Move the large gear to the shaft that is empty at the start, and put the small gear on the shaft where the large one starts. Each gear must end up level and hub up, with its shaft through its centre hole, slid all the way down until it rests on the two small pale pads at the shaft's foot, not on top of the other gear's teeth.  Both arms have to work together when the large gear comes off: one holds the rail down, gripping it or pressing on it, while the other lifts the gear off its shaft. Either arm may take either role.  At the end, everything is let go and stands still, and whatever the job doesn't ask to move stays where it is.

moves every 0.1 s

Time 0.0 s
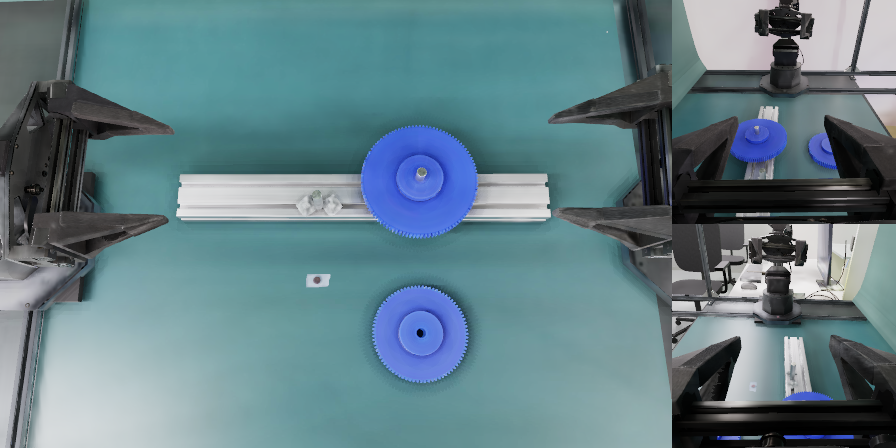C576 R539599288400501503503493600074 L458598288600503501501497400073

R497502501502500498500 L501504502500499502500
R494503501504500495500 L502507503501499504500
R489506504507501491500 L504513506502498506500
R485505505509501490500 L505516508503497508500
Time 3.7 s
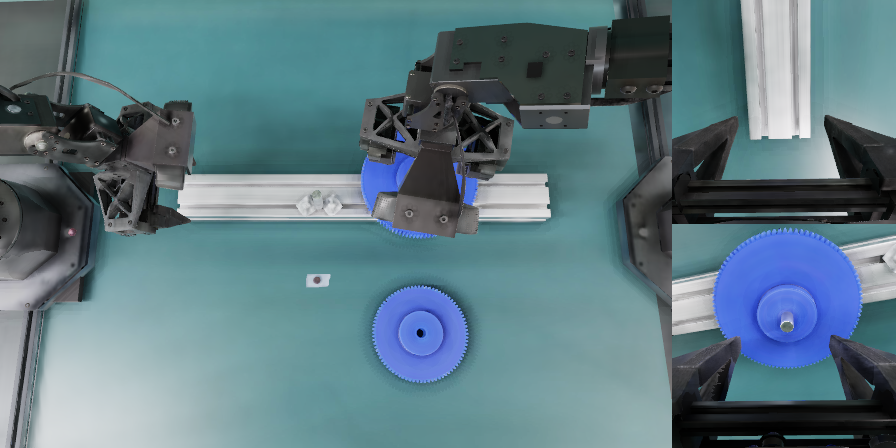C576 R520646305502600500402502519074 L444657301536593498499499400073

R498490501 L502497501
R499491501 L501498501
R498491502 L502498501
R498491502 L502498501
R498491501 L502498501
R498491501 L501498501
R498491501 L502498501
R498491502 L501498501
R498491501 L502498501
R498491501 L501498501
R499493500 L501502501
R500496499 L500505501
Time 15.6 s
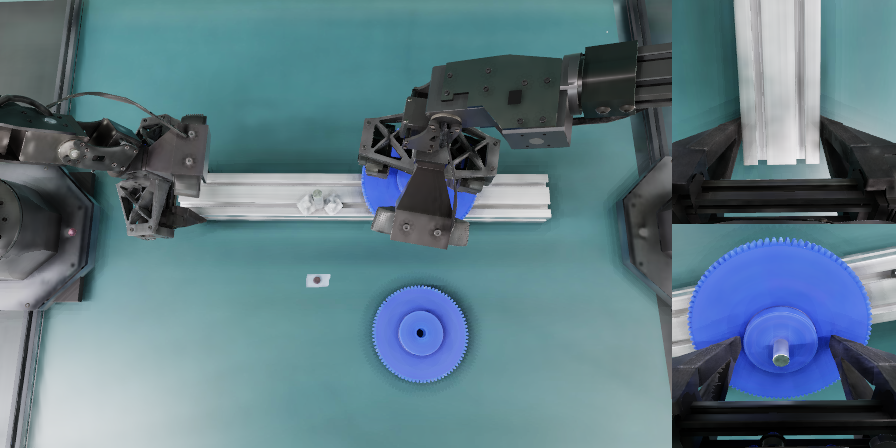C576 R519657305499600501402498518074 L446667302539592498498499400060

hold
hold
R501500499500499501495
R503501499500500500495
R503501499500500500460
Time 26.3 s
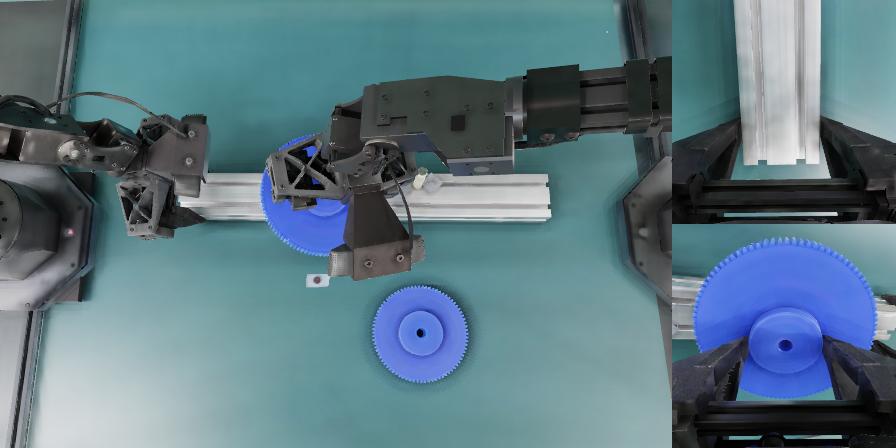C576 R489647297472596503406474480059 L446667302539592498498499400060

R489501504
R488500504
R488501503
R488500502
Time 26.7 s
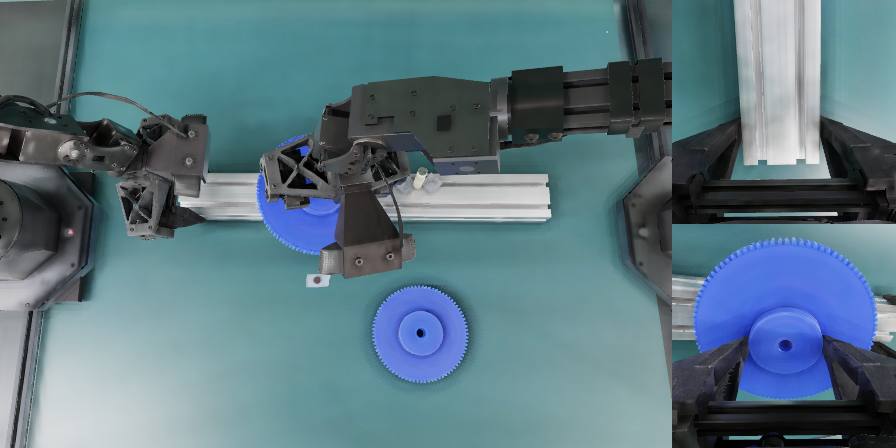C576 R488648297474596503405475480059 L446667302539592498498499400060

R488498502
R490498503
R490498503500500501490
R491498502500500500490
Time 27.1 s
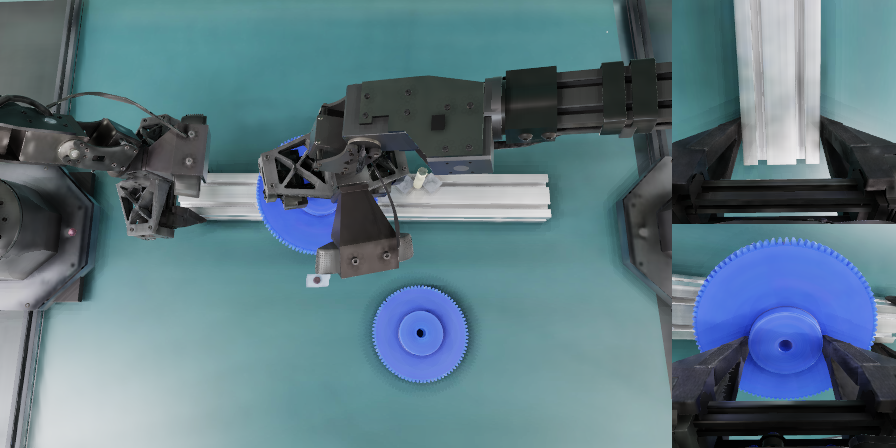C576 R488648297476597502405477480059 L446667302539592498498499400060

R493498502500500499490
R495498501500500499490
R496498502
R495496502
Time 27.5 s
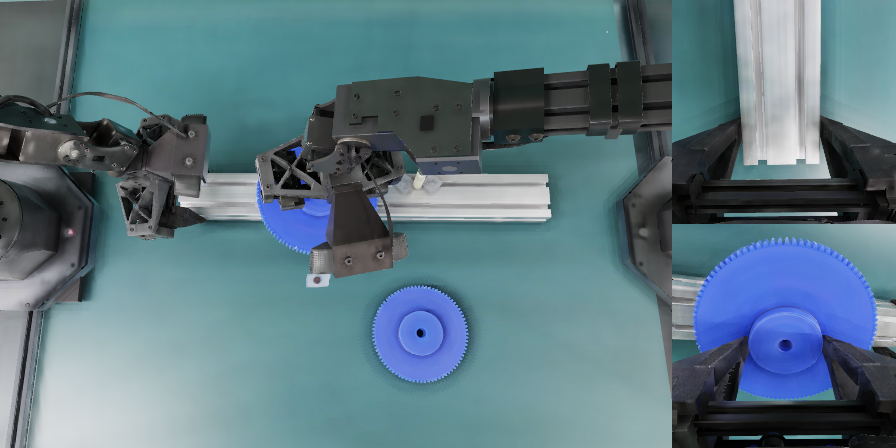C576 R488649297479598502404480480059 L446667302539592498498499400060

R496498502
R496499502
R500500500500500500490
R500500500
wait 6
R500501500500500496490
R500502500499500491490
R500504499499500488490
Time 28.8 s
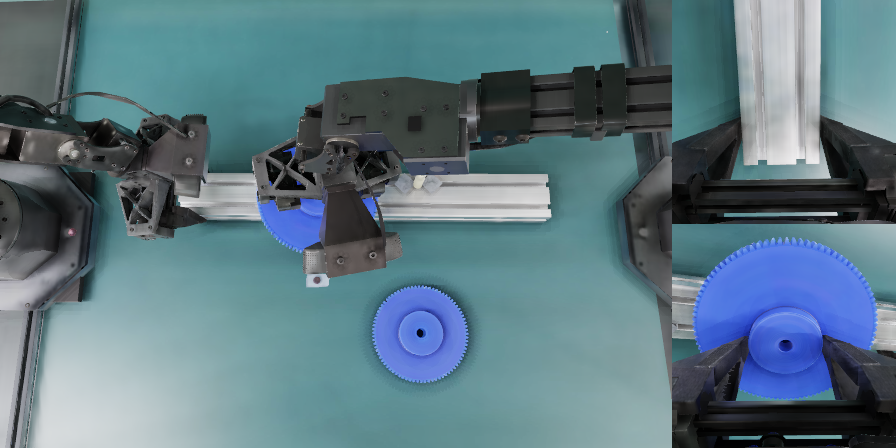C576 R487650297485599502403485481059 L446667302539592498498499400060

R501505499499499487490
R501504499499500487490
R502503500499500486490
R502506500499500491490
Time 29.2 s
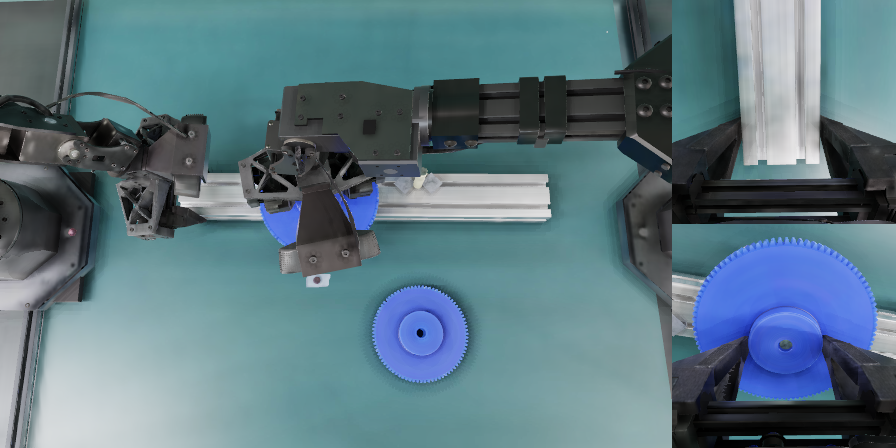C576 R487652298499600501402499481059 L446667302539592498498499400060

R502509499499499496490
R502512500
R502513500
R503513500
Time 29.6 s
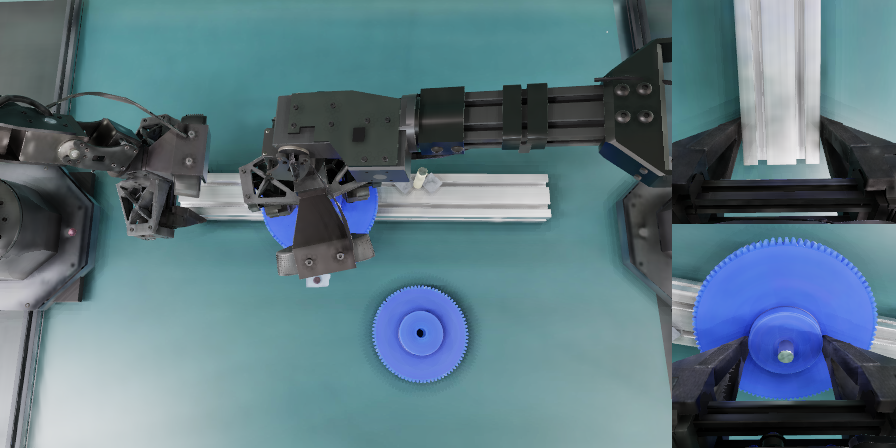C576 R487657297501600500402501481059 L446667302539592498498499400060

R502512499
R502510500
R503512500
R503513500
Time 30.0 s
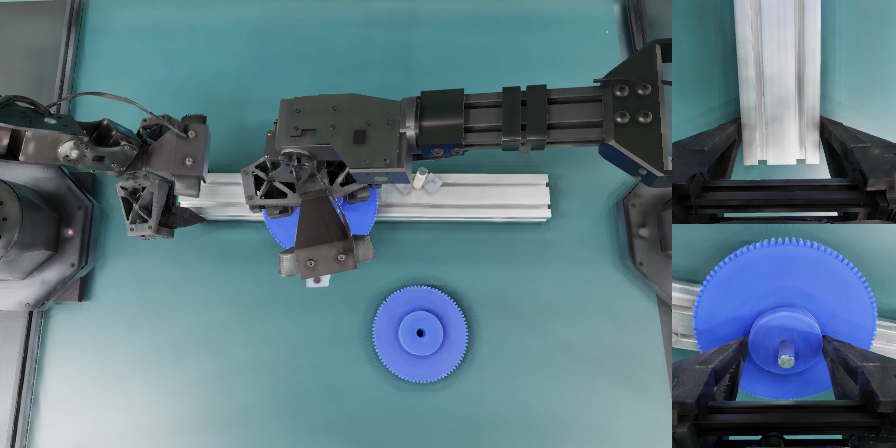C576 R487658297500600501402500481059 L446667302539592498498499400060

R503511500
R502511500
R503510500
R502508500
R502508500
R500500500500500500490
R500500500
R501499500
hold
R501498500
R501498500
hold
R501498500
R501498500
R501498500
hold
R501498500
R502498500
R501498500
R501498500500500500515
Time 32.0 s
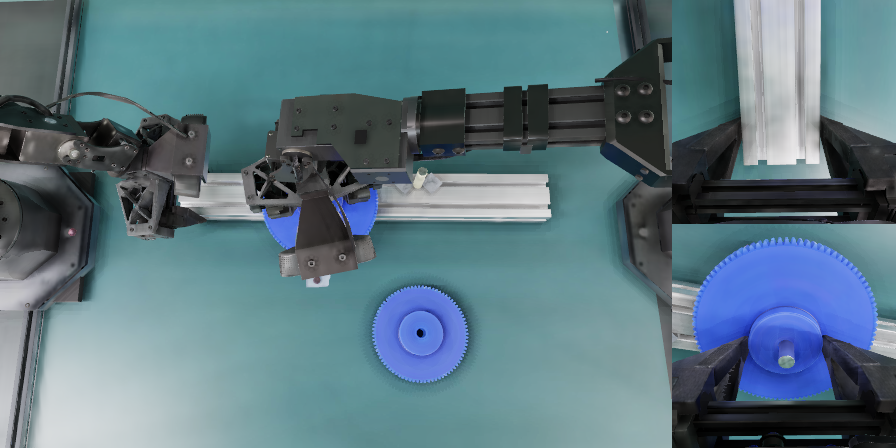C576 R487658297500600501402500481060 L446667302539592498498499400060

R501499500500500500515
R501499500500500500514
R502499500
R503499500
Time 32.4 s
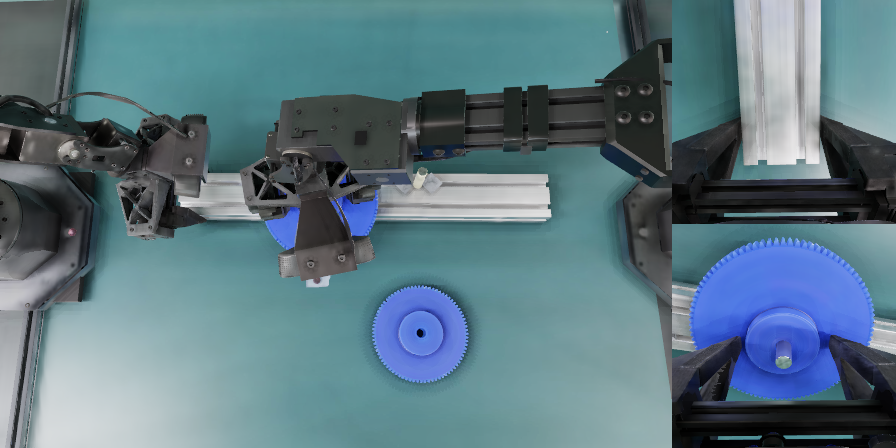C576 R487658297499600501402499481073 L446667302539592498498499400060

R503499500
R503498500
R502484501
R502469500
R504459497
R504451495
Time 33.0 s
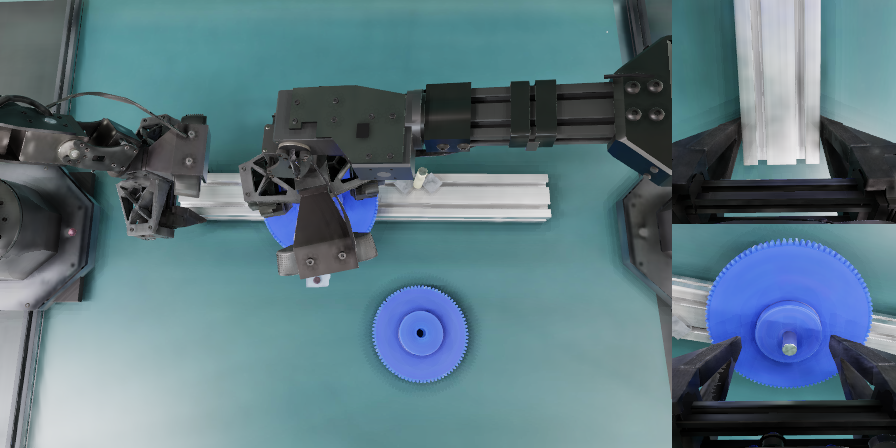C576 R488653297502600500402502481073 L446667302539592498498499400060

R511461483500497502500
R519473474500494501500
R522484469500493501500
R525490467500493500500
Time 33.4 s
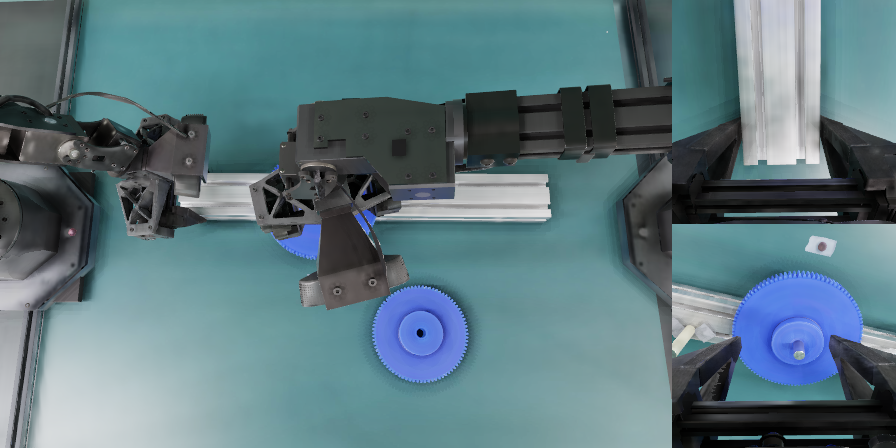C576 R494644288500600501403500475073 L446667302539592498498499400060

R526494468500494500500
R526494470500495500500
R525499470500496500500
R525504469
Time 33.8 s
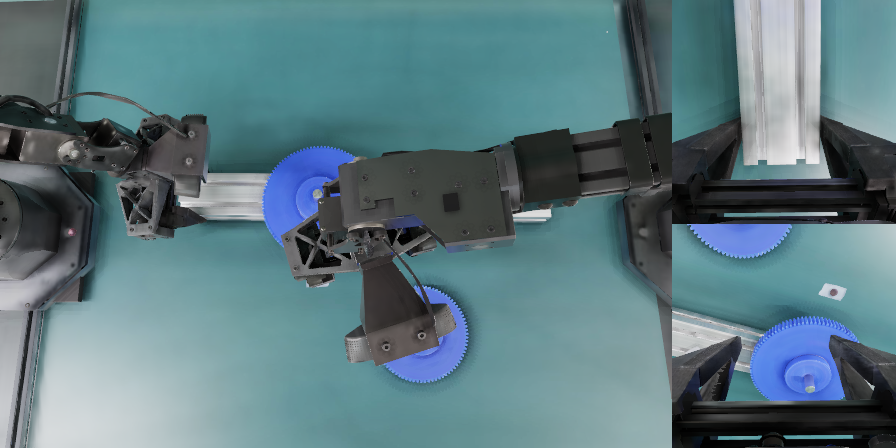C576 R502644277500600501405500470073 L446667302539592498498499400060

R525506471500498499500
R525509471
R524511473
R522511475
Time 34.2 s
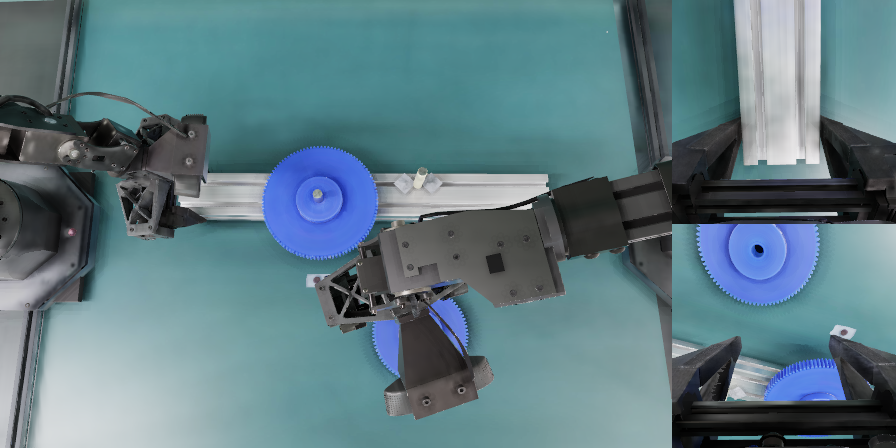C576 R508648267501600501405501469073 L446667302539592498498499400060

R516507483
R513506487
R512505489
R513505489
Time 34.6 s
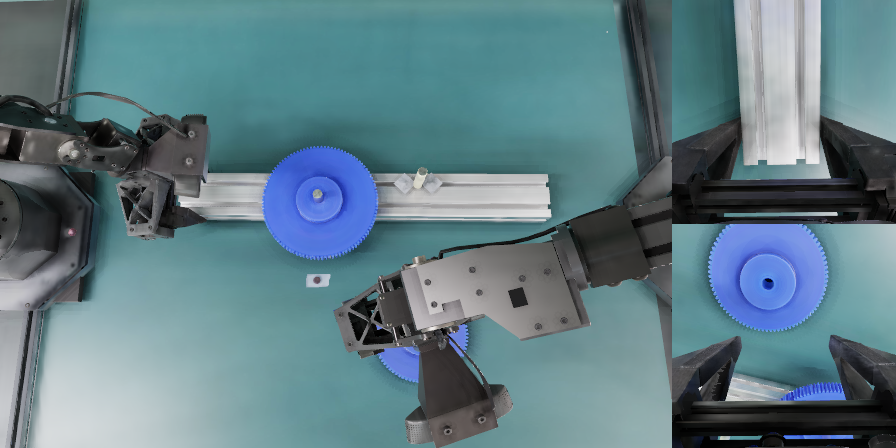C576 R513651261500600501405501469073 L446667302539592498498499400060

R512505489
R509503491
R508502493
R508502495
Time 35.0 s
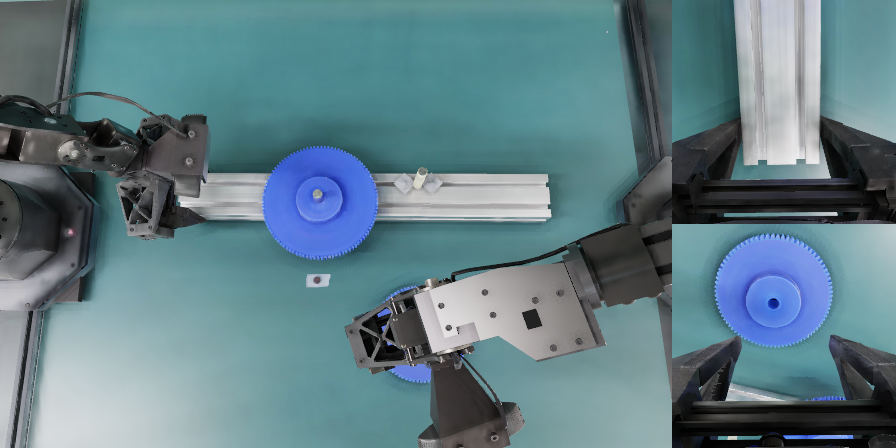C576 R516653257500600501405501468073 L446667302539592498498499400060

R507502495
R507501495
R506501496
R505500498
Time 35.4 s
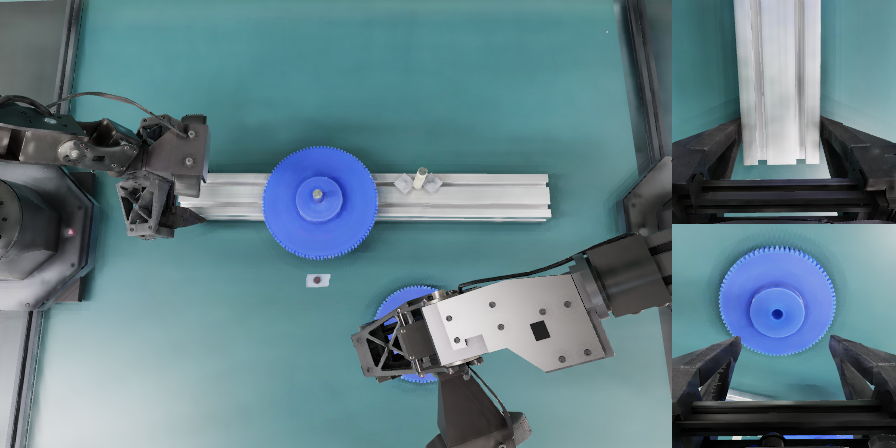C576 R517654255500600501405501468073 L446667302539592498498499400060

R503499500
R502499501
R502499501
R503499501
R503499501
R502498501
R503499501
R502498502
R502498501
R503498501
R502498501
R502498501
R502499501
R502499501
R502499501
R502499501
R502499501
R502499501
R502499501
R502499501
R502499501
hold
R502500502
R502501501
hold
R503503500
R505505499
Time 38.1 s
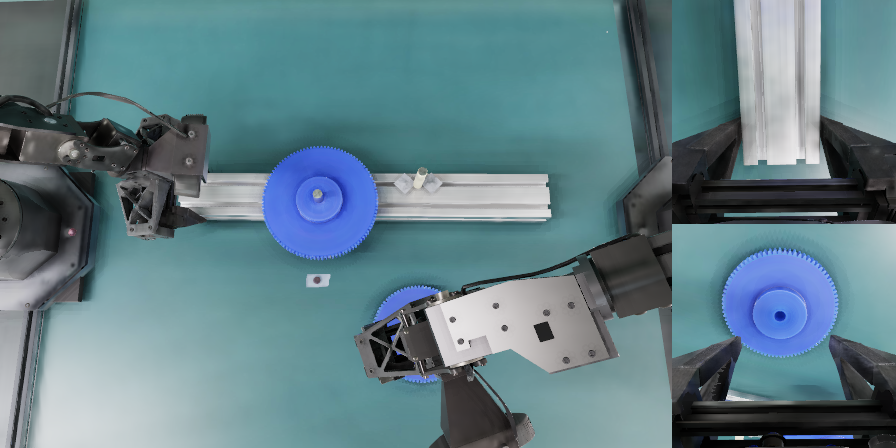C576 R518654255501600501405501468073 L446667302539592498498499400060

R505505499
R505504499
R505505498500499500500
R505505498
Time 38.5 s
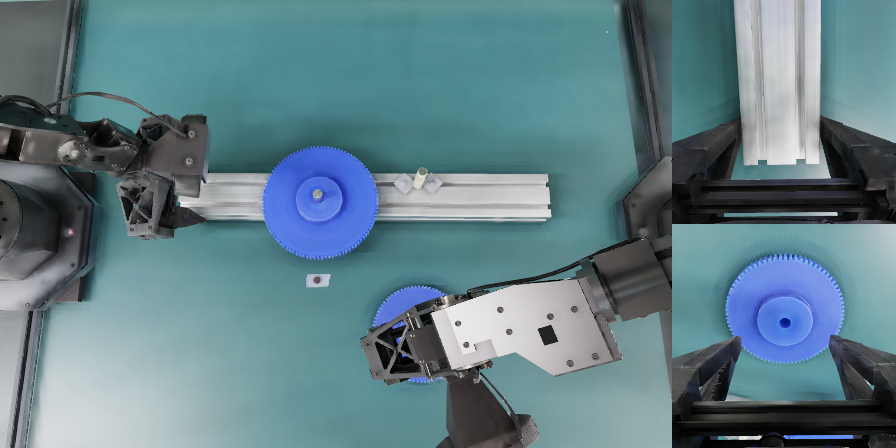C576 R520656254500600501405501468073 L446667302539592498498499400060

R504506499
R503507500
R503506500
R502507500
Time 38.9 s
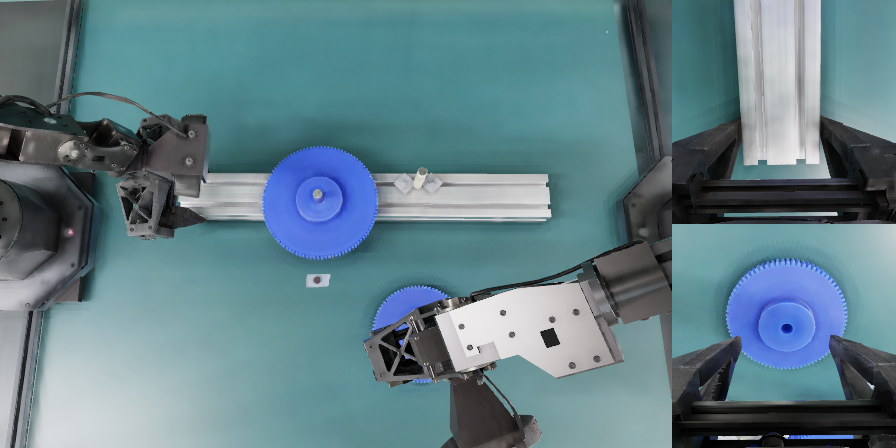C576 R520658254500600501405500468073 L446667302539592498498499400060

R502508500
R502510500
R502511500
R502513501
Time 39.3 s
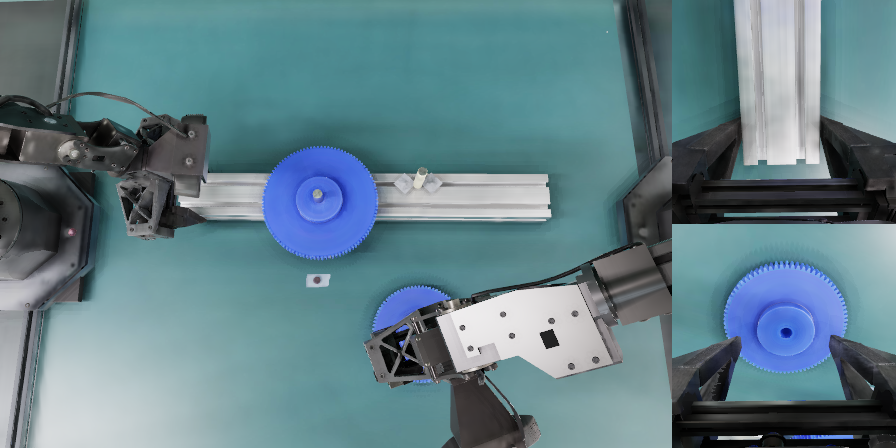C576 R520659254499600500405499467073 L446667302539592498498499400060

R503513502
R502512501
R502513501
R502513501
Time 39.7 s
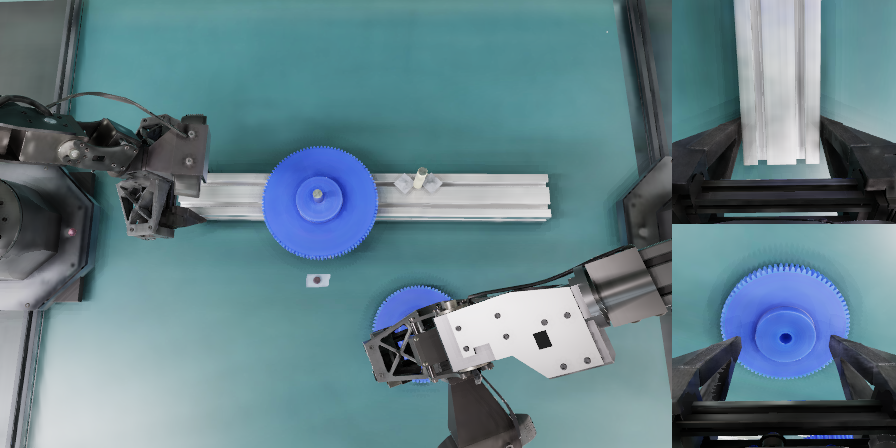C576 R520661254499600500405499467073 L446667302539592498498499400060

R503513501
R503513501
R503513501
R502512502
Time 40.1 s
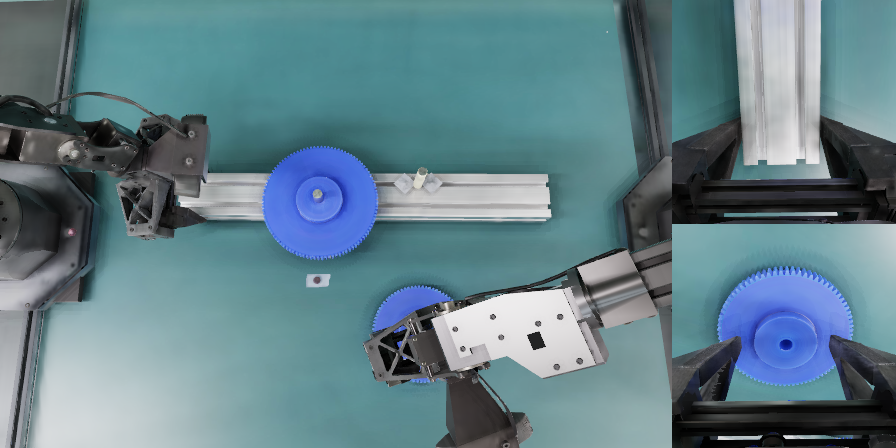C576 R520664254499600500405499467073 L446667302539592498498499400060

R503513502
R503513501
R503514501
R503514502
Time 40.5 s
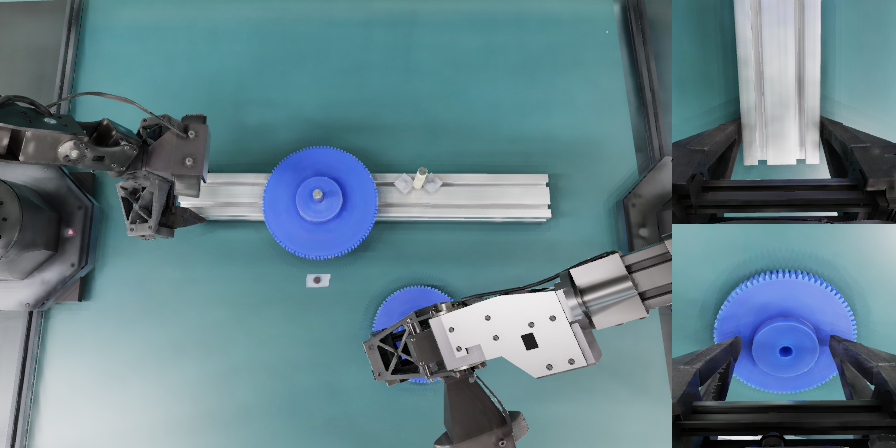C576 R520667254499600500405499468073 L446667302539592498498499400060

R503512501
R500500500500500500500
hold
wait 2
R500501500500500500460
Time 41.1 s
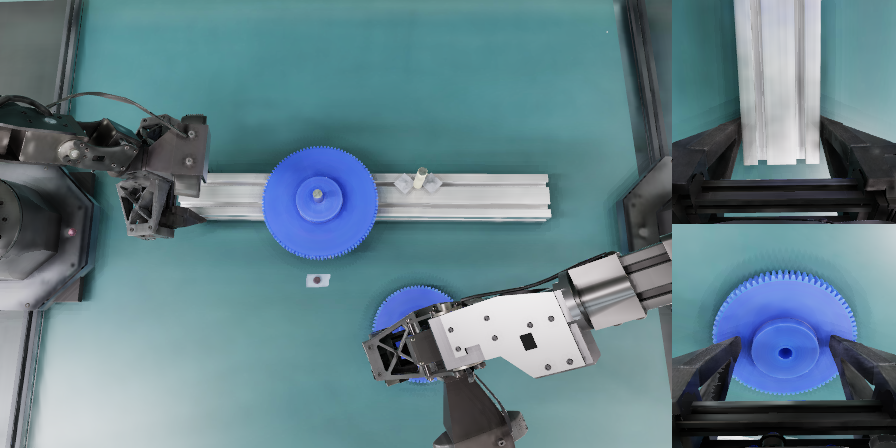C576 R520667253499600500405499468067 L446667302539592498498499400060

R500501501500500500460
R500501500500500500460
R500501501500500500460
R501501501500500500460
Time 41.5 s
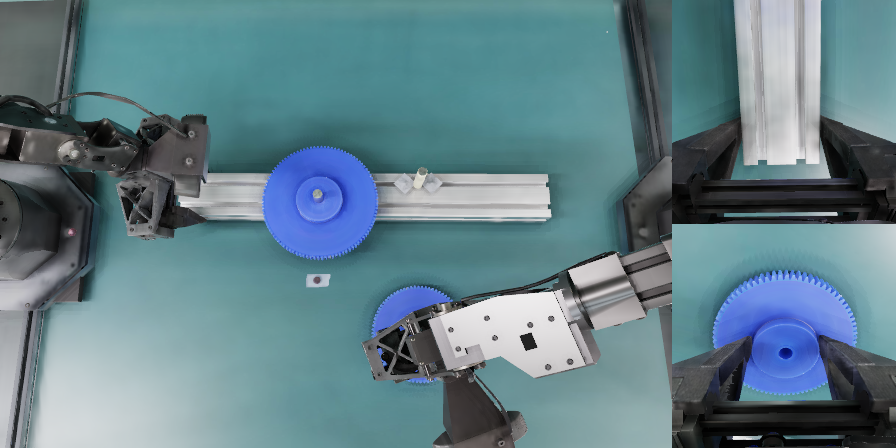C576 R520667253498600500405499468055 L446667302539592498498499400060

R501501500500500500460
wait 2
R500487501
R501475501
R500465504500503500490
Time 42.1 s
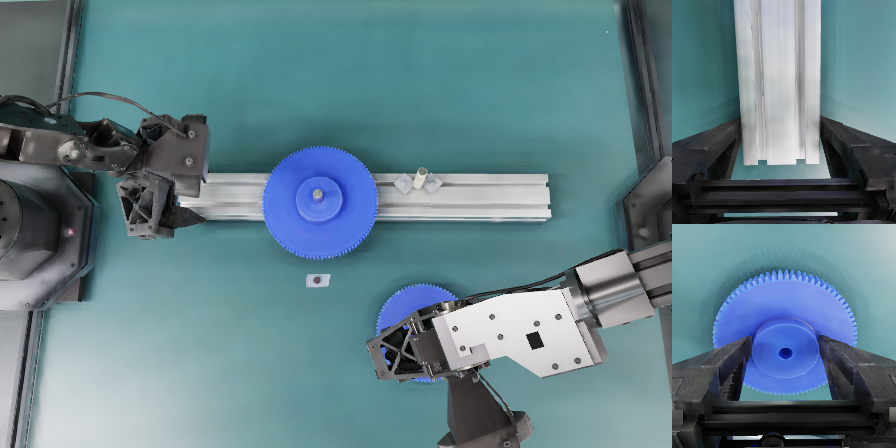C576 R521663254500600501405500468055 L446667302539592498498499400060

R496460505500507501490
R495461511500513501490
R496464516500518501490
R495465521500521501490
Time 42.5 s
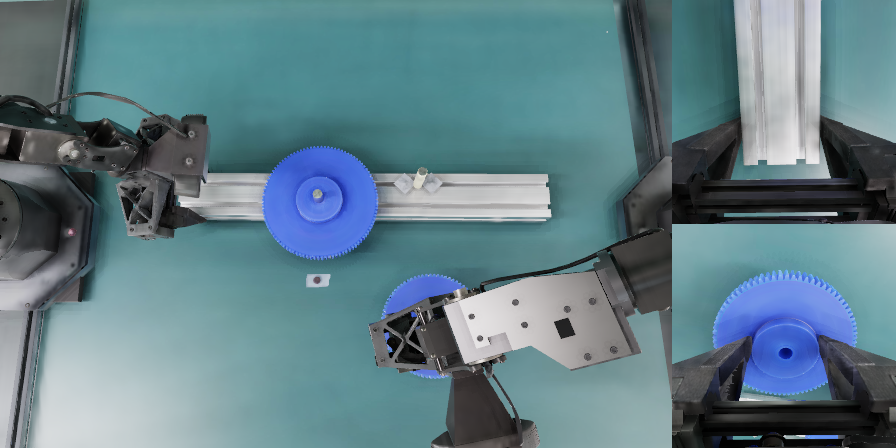C576 R522654256501600501402501481055 L446667302539592498498499400060

R494465522500522501490
R495466523500522501490
R496468523500522501490
R497474531500516504490
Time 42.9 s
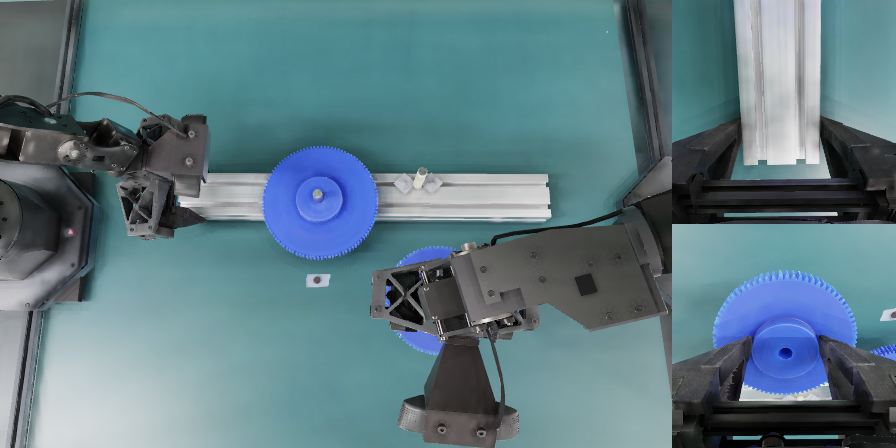C576 R522644262502600501400502508055 L446667302539592498498499400060

R497479539501510508490
R498487532501506507490
R499494534501503507490
R500499537502500508490
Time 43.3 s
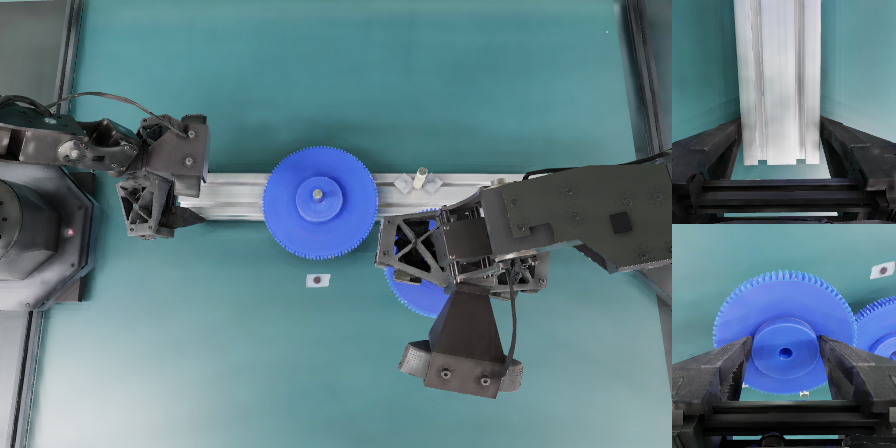C576 R522639274493600502402493517055 L446667302539592498498499400060

R500499537502500508490
R500500540502501508490
R501500541502500509490
R500500538502500508490
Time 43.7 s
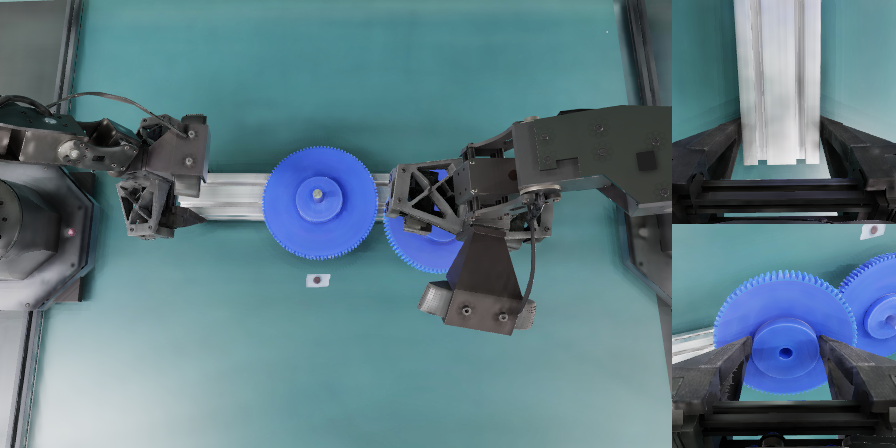C576 R522640286484599503403483516055 L446667302539592498498499400060

R500501536502501508490
R501502531502500507490
R500502527501500507490
R500502523501501506490
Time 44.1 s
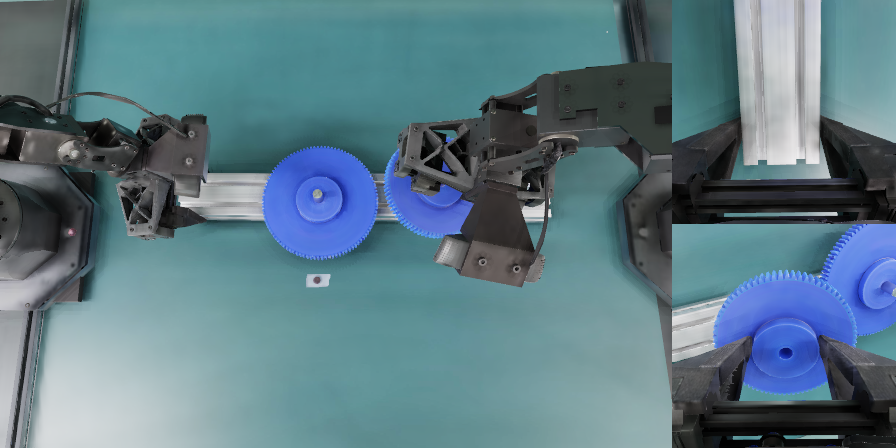C576 R522640295476597505404476516055 L446667302539592498498499400060

R500501519501501504490
R499500513501500503490
R500504509
R500506507
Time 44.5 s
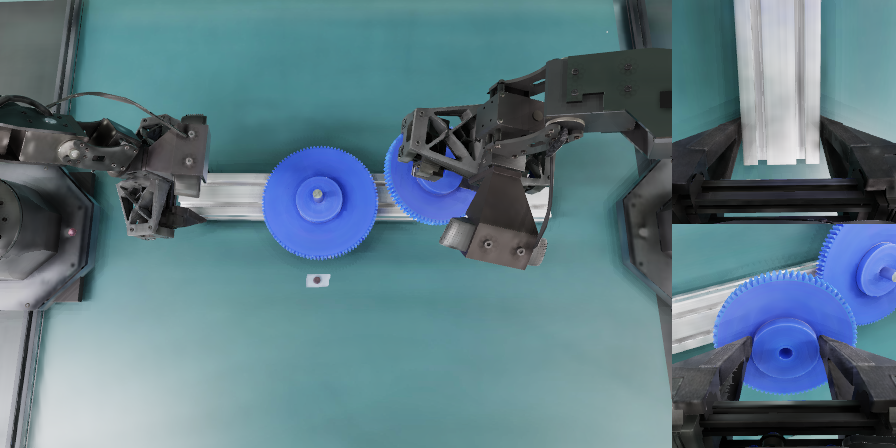C576 R522641299472596505405472516055 L446667302539592498498499400060

R500508507
R500508507
R500510508
R499509507
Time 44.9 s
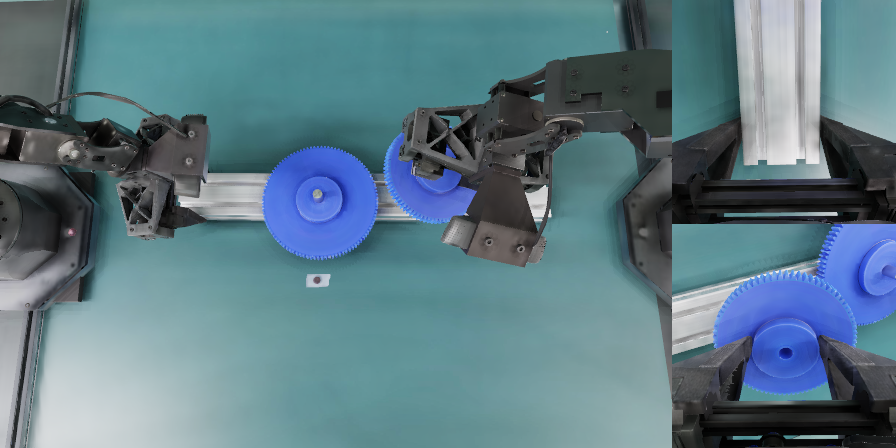C576 R522643300471596505406471515055 L446667302539592498498499400060

R500508506
R500505505
R500505505
R499504504
R500505504
R500504504
R499504504
R500504504
R499503504
R500504504
R500504504
R499504504
R500504504
R500504504
R500504504
R499503504
R499504504
R500504503
R500504504
R499504504
R500504504
R500504504
R499503504
R500504504
R500504504
R498506506
R498509507
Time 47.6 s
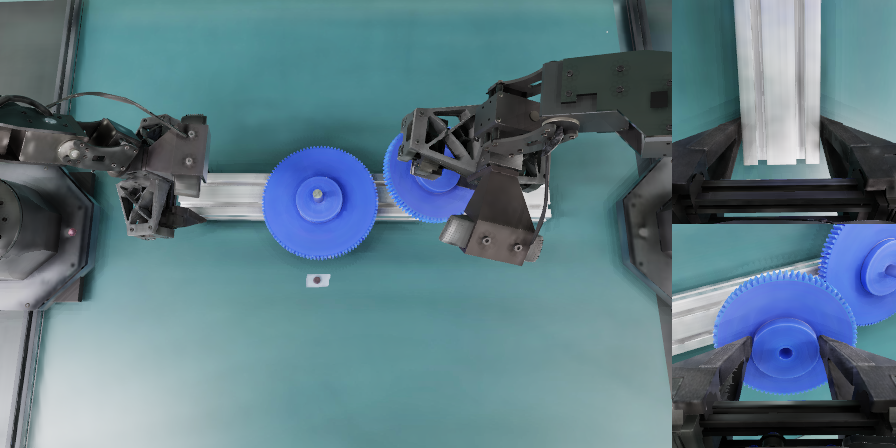C576 R522644300471596505406471515055 L446667302539592498498499400060

R497508507
R498509506
R499511505
R500510504
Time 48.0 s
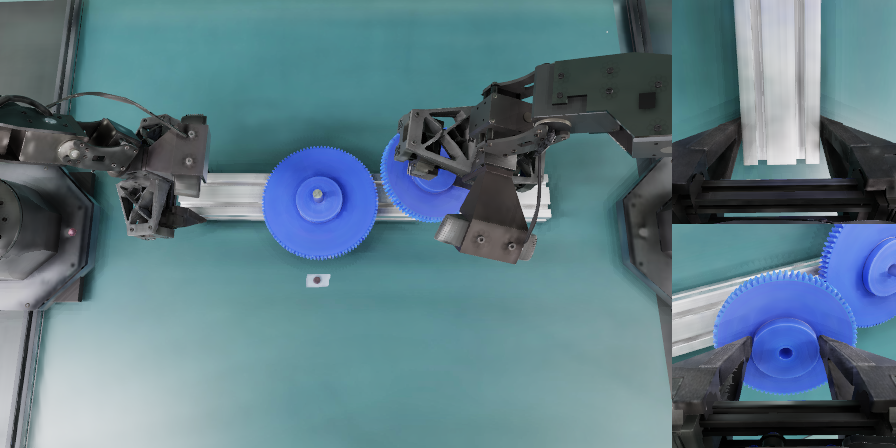C576 R522646301471596505406471515055 L446667302539592498498499400060

R500511505
R500512505
R500510504
R500500500500500500490
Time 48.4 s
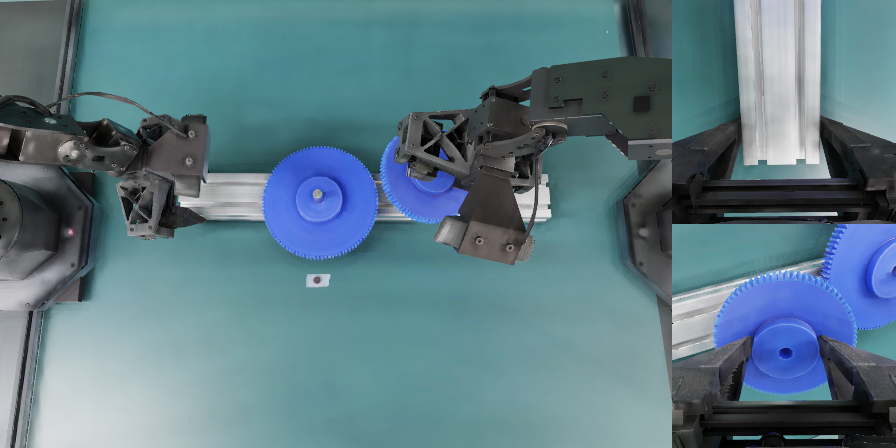C576 R522647301471596505406470515055 L446667302539592498498499400060

R500500500
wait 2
R498501503
R496503507
R494504507
R491504508
R489504508
R488502509
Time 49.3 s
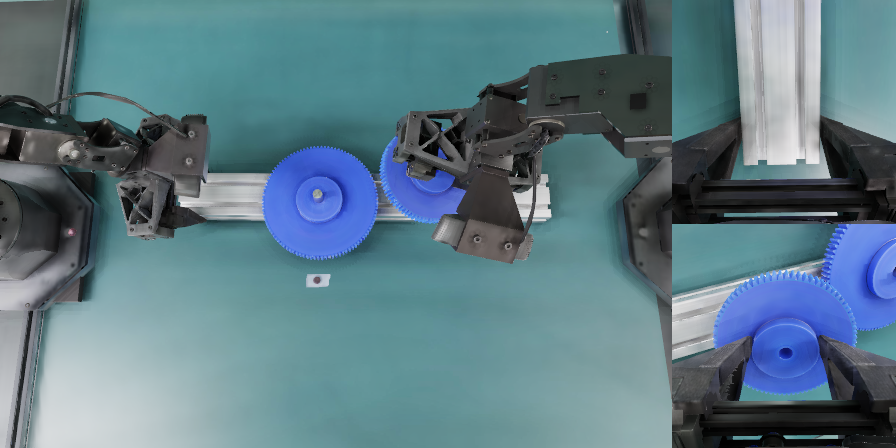C576 R522647301472596505405472515055 L446667302539592498498499400060

R486502508
R483501509
R483499509
R484498509
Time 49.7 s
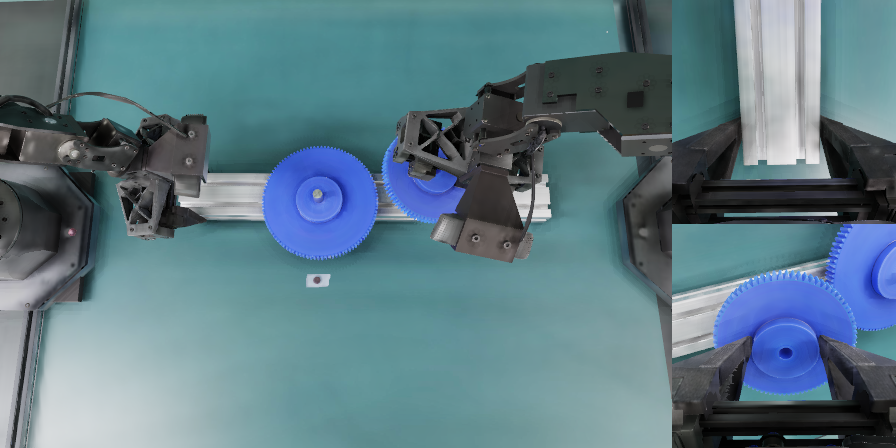C576 R522647301474597504405474516055 L446667302539592498498499400060

R480501510501500501490
R485504508500501499490
R486504507500500499490
R482508508500501498490
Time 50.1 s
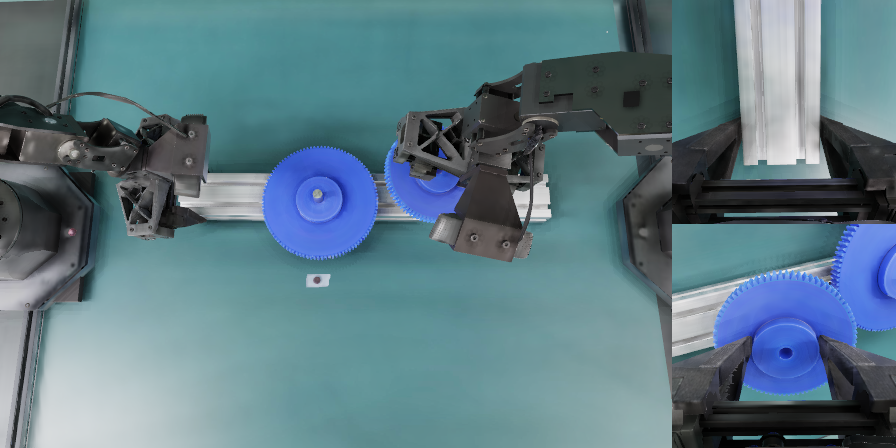C576 R523647301478597504404477516055 L446667302539592498498499400060

R482505506
R481504506
R468510509
R475509507
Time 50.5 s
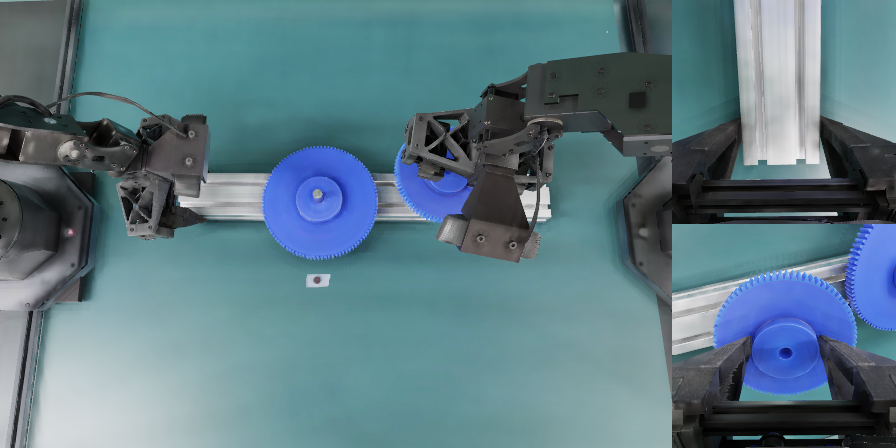C576 R526648301481598505403480516055 L446667302539592498498499400060

R500500500500500500490
R500500500
R493499503
R493499503
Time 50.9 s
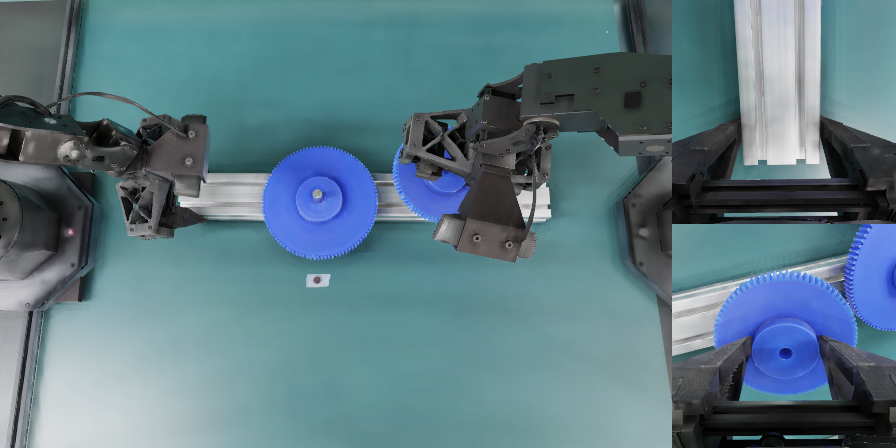C576 R526648301481598505403481516055 L446667302539592498498499400060

R494499502
R495500502
R495500502
R495500502
R494496502500500503490
R493494503501500505490
R493492503501500506490
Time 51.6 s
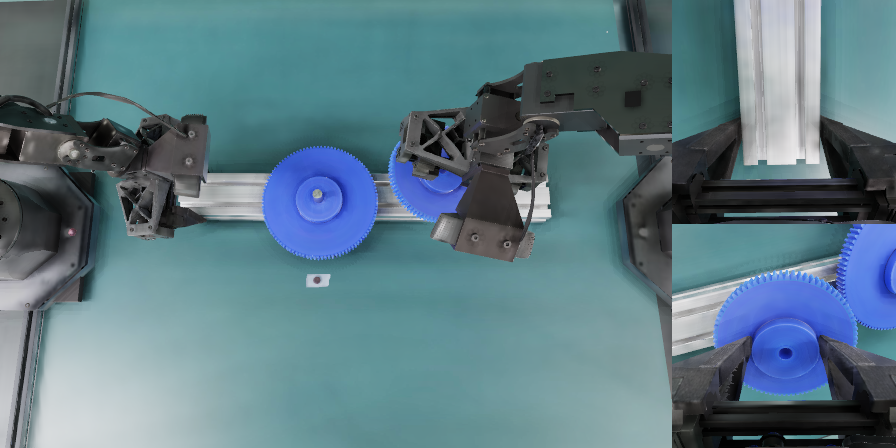C576 R524647301478597505404477516055 L446667302539592498498499400060

R493492503501499506490
R494494504501500505490
R495496504501500504490
R494497505
